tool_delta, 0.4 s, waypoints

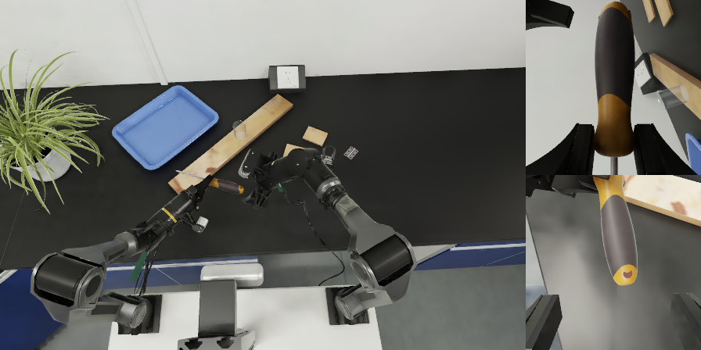R -31 765 370, -60 79 11, 27 7 96, 65. L -155 788 399, 64 9 76, -29 95 13, 25. Camera 968, 0 88 47, 100 0 0

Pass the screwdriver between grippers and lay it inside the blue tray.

R452577519473482550528 L369568558463464468486
